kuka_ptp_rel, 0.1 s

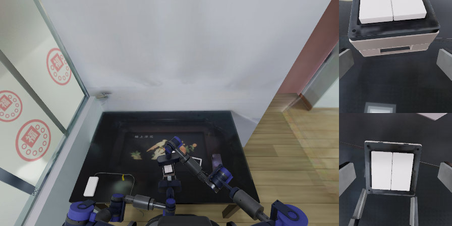R joints 156 -107 -115 -47 15 104 33, 488 69 91, 13 3 -99, 24 -97 0, 90. L joints 56 91 -7 -92 14 104 -97, 412 64 26, 74 5 -67, 6 -100 -1, 90. Camera -83 25 1316, 67 3 -74, 1 -100 -3

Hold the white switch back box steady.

R: PTP_REL {A1 0.05, A2 -0.04, A3 -0.03, A4 0.50, A5 0.00, A6 -0.41, A7 -0.04}
L: PTP_REL {A1 -0.16, A2 0.76, A3 -0.45, A4 1.05, A5 -0.25, A6 0.17, A7 -0.23}
